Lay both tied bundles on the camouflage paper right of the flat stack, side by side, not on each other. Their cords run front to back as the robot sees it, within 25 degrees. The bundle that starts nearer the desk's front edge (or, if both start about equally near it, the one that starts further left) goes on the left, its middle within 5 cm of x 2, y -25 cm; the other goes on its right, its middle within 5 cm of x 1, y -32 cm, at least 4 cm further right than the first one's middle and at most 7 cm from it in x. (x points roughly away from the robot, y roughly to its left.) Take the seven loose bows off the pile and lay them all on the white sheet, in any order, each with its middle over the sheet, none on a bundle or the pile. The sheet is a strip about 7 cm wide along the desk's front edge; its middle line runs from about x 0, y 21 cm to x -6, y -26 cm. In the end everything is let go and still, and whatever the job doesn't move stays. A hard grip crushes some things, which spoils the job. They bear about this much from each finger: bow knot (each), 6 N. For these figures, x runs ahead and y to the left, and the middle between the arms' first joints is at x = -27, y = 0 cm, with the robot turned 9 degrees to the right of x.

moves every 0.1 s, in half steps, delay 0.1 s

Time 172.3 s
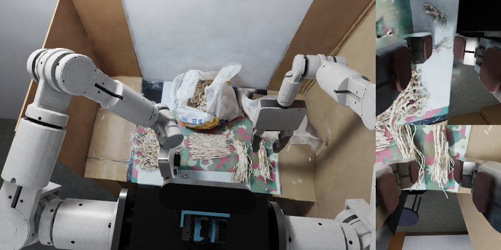C568 R581785340503597476600496493069e589620308 L487813316507597476490476403053e439637335

hold
hold
L500500500500500500506
hold
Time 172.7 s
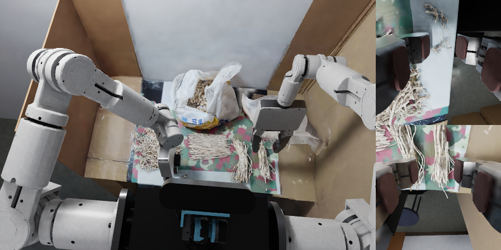C568 R581785340503597476600496493069e589620308 L487813316507597476490476403048e439637335

L500500500500500500506
hold
hold
L500500500500500500507
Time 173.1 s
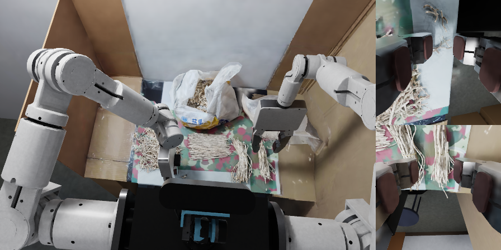C568 R581785340503597476600496493070e589620308 L487813316507597476490476403054e439637335

hold
hold
L500500500500500500506
hold
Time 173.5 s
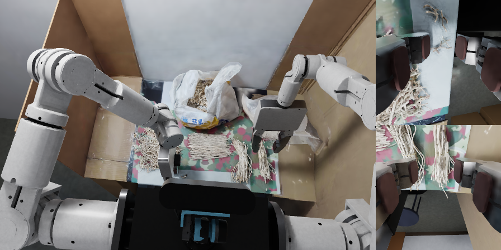C568 R581785340503597476600496493069e589620308 L487813316507597476490476403048e439637335

L500500500500500500508
hold
hold
L500500500500500500508
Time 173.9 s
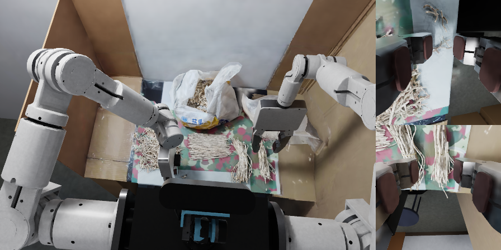C568 R581785340503597476600496493070e589620308 L487813316507597476490476403050e439637335

hold
hold
L500500500500500500506
hold
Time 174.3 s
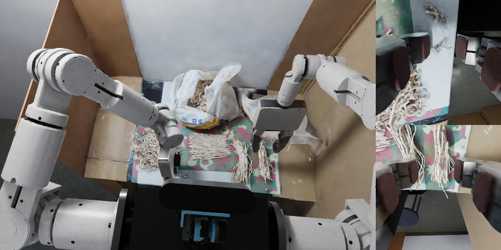C568 R581785340503597476600496493070e589620308 L487813316507597476490476403048e439637335

L500500500500500500507
hold
hold
L500500500500500500508
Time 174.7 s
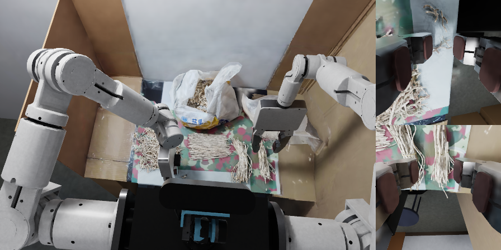C568 R581785340503597476600496493070e589620308 L487813316507597476490476403050e439636335

hold
L500484500
L500468500500500500507
L502420502
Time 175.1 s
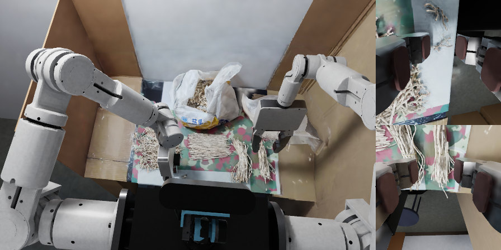C568 R581785340503597476600496493069e589620308 L486810317507597476490477403045e436633333

L500378502500500500505
L501390530504482502500
L497422554506466505500
L486460592511440511508
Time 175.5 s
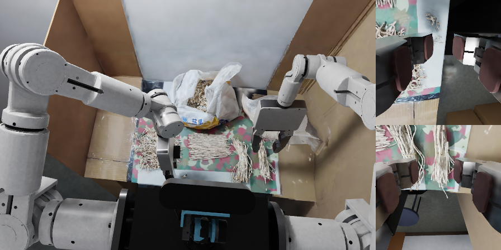C568 R581785340503597476600496493070e589620308 L485789323508598480509479403051e430621326

L482488622515416515500
L473498635515410517500e515494485
L473498635515412517509e520506496
L482500614513422513500
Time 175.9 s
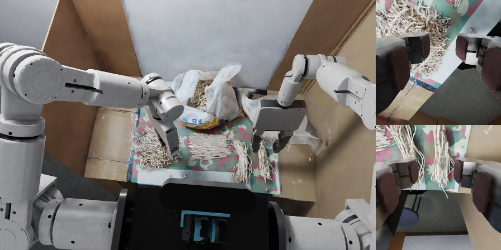C568 R581785340503597476600496493069e589620308 L481787348505600494564492424047e432619321

L482502598511434513500
L489522557507462507506e520526518
L498542524504488504500e499530536
L500542498498498500505
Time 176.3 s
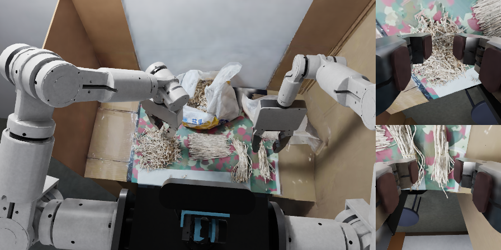C568 R581785340503597476600496493070e589620308 L478792362499600500585501447050e437622323

L500532496
L498518498
L498506498500500500507
hold
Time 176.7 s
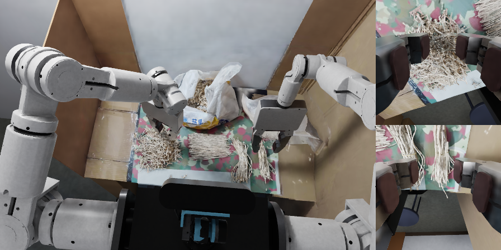C568 R581785340503597476600496493070e589620308 L479796361500600499585499447050e437625326

hold
L500500500500498500509
hold
hold
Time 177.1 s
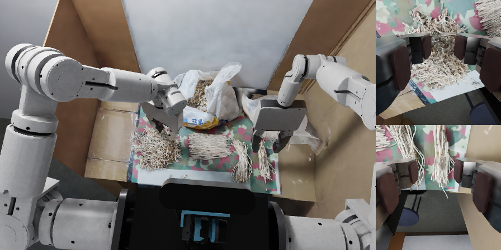C568 R581785340503597476600496493069e589620308 L479796361500600499585499447045e437625326

L500500500500500500508
hold
hold
hold
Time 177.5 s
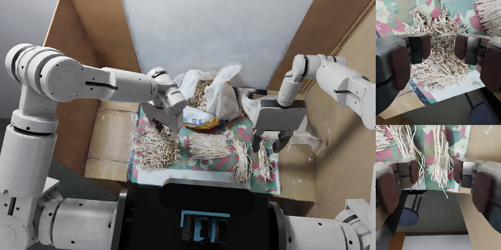C568 R581785340503597476600496493070e589620308 L479796361500600499585499447048e437625326

hold
L500500500500500500507
hold
hold
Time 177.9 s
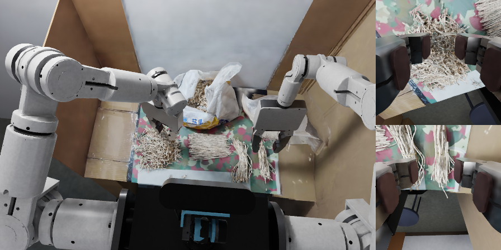C568 R581785340503597476600496493069e589620308 L479796361500600499585499447049e437625326

L500500500500500500508
hold
hold
L500500500500500500508
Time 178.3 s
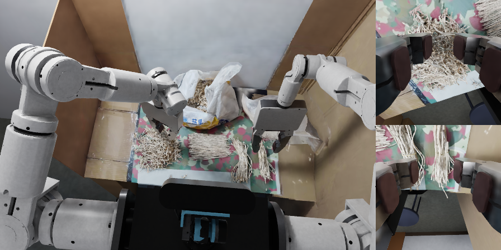C568 R581785340503597476600496493070e589620308 L479796361500600499585499447049e437625326

hold
hold
hold
hold
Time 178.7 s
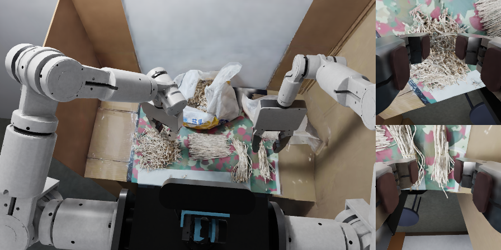C568 R581785340503597476600496493069e589620308 L479796361500600499585499447043e437625326

L500500500500500500508
hold
hold
L500500500500500500508
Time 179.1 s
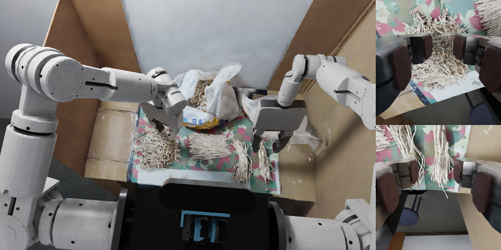C568 R581785340503597476600496493070e589620308 L479796361500600499585499447049e437625326

hold
hold
L500500500500500500506
hold
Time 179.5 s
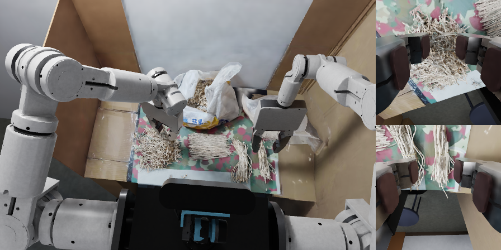C568 R581785340503597476600496493069e589620308 L479796361500600499585499447044e437625326

L500500500500500500506
hold
hold
L500500500500500500508
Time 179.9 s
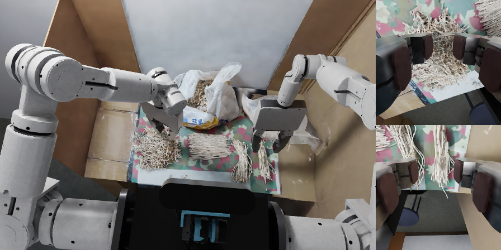C568 R581785340503597476600496493070e589620308 L479796361500600499585499447051e437625326

hold
hold
L500500500500500500507
hold
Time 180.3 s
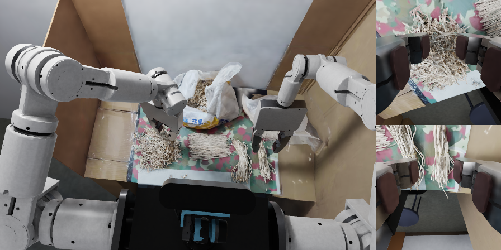C568 R581785340503597476600496493070e589620308 L479796361500600499585499447044e437625326

L500500500500500500505
hold
hold
L498500502500498500508
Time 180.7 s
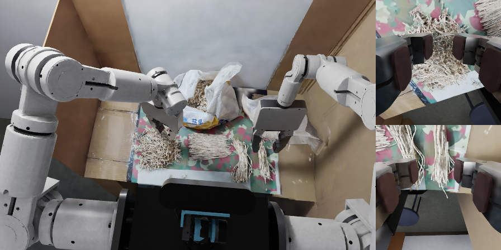C568 R581785340503597476600496493070e589620308 L479796361500600499585499447053e437625326

L497500506
L495502510500496502500
L493506513500494500508e483510517
L495516506e484514521
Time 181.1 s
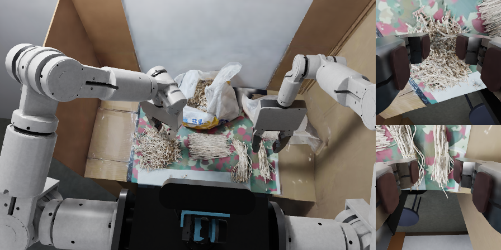C568 R581785340503597476600496493070e589620308 L477797364500600500586500450048e437627327

L498524498
L500524498
L502524500
L500516500500500502508
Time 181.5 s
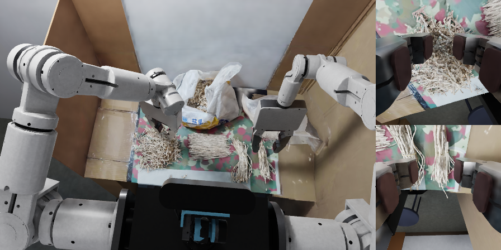C568 R581785340503597476600496493069e589620308 L478801363500600499586500450054e436629330

L498510498
L500504500500500500495e493504507
Le489504509
L500502500500498500496
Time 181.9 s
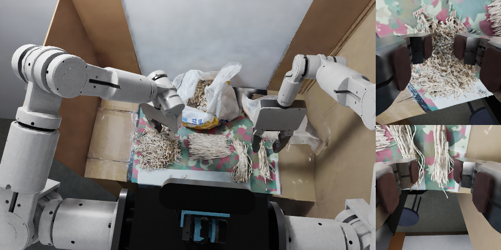C568 R581785340503597476600496493070e589620308 L477802364499600500587501450040e437630331

L500502500500498500495
L500500500500500500506
hold
hold
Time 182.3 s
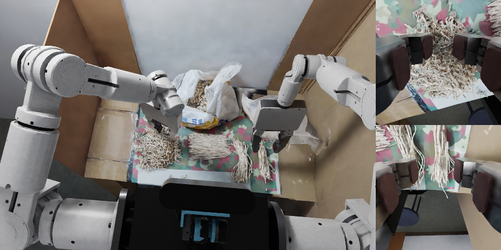C568 R581785340503597476600496493069e589620308 L477802364499600500587501450036e436630331

hold
L500500500500500500506
L500500500500500500507
hold
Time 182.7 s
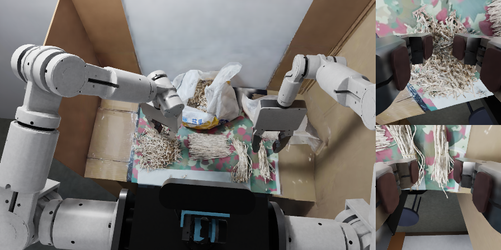C568 R581785340503597476600496493070e589620308 L477802364499600500587501450036e436630331

hold
L500500500500500500505
L500500498500500500507
hold
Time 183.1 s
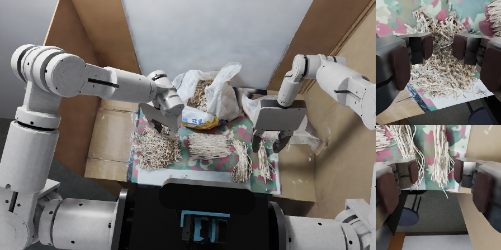C568 R581785340503597476600496493070e589620308 L477802363499600500587501450037e436630331

hold
hold
L500500500500500500508
hold
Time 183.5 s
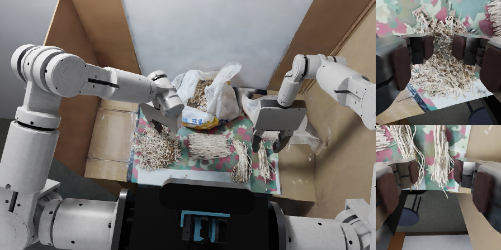C568 R581785340503597476600496493070e589620308 L477802363499600500587501450038e436630331

hold
hold
L500500500500500500505
L500500500500500500508
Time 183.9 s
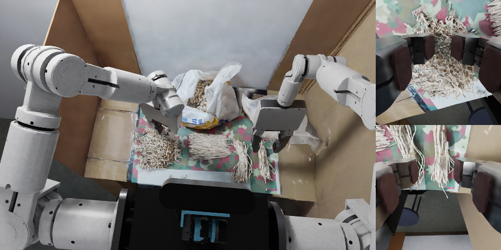C568 R581785340503597476600496493070e589620308 L477802363499600500587501450039e436630331

hold
hold
hold
L500500500500500500507
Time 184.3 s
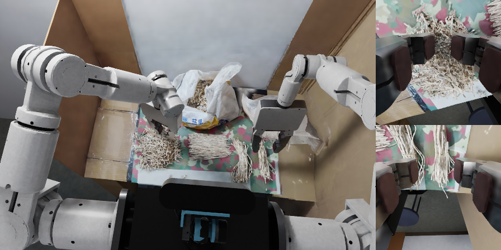C568 R581785340503597476600496493069e589620308 L477802363499600500587501450038e436630331

L500500500500500500505
hold
hold
L500500500500500500505
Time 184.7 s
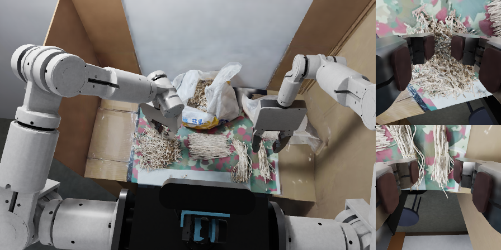C568 R581785340503597476600496493070e589620308 L477802363499600500587501450037e436630331

L500500500500500500507
hold
hold
hold
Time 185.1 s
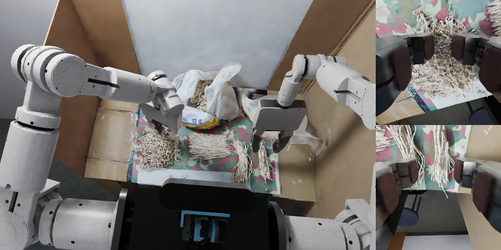C568 R581785340503597476600496493069e589620308 L477802363499600500587501450034e436630331

L500500500500500500507
hold
hold
hold
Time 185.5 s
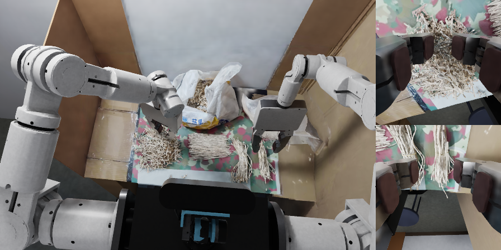C568 R581785340503597476600496493070e589620308 L477802363499600500587501450034e436630331

L500500500500500500505
L500500500500500500507
hold
hold
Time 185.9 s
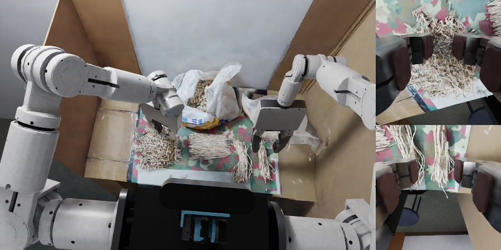C568 R581785340503597476600496493070e589620308 L477802363499600500587501450035e436630331

hold
L500500500500500500506
hold
hold
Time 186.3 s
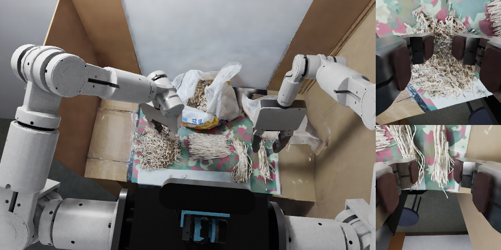C568 R581785340503597476600496493070e589620308 L477802363499600500587501450035e436630331

hold
hold
hold
hold
